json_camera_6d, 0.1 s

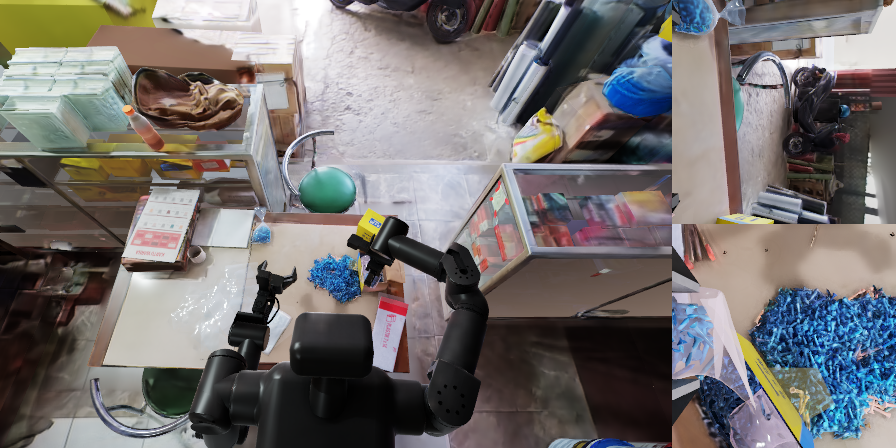R 134 203 1279, -14 64 76, 48 -62 62, 64. L -206 147 1287, 23 -71 67, 97 19 -13, 107. Camera 1361, 2 -48 -88
{"right": {"position": [0.134, 0.203, 1.279], "rotation": [-0.865, -0.451, 0.218, 0.480, -0.622, 0.618], "gripper": 0.064}, "left": {"position": [-0.206, 0.147, 1.287], "rotation": [0.034, -0.679, -0.734, 0.972, 0.193, -0.134], "gripper": 0.107}}

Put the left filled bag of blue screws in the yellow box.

{"right": {"position": [0.143, 0.192, 1.285], "rotation": [-0.939, -0.316, 0.134, 0.321, -0.671, 0.668], "gripper": 0.022}, "left": {"position": [-0.206, 0.147, 1.287], "rotation": [0.034, -0.679, -0.734, 0.972, 0.193, -0.134], "gripper": 0.107}}
